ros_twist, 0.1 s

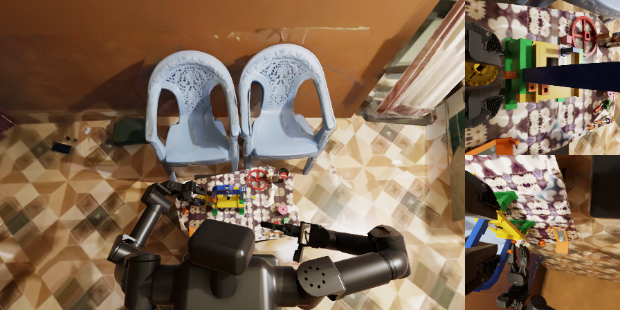R 245 -165 175, 25 86 -44, -9 48 87, 36. L 396 148 92, 2 -65 -76, -100 -3 0, 28. Camera 35 -27 1405, 43 2 -90, 2 -100 -1

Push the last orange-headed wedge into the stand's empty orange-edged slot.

right_twist: {linear: {x: -0.013, y: -0.055, z: -0.079}, angular: {x: -0.12, y: 0.89, z: -0.70}}
right_gripper: {position: 0.036}
left_twist: {linear: {x: -0.003, y: -0.001, z: -0.003}, angular: {x: 0.00, y: 0.00, z: 0.00}}
left_gripper: {position: 0.028}
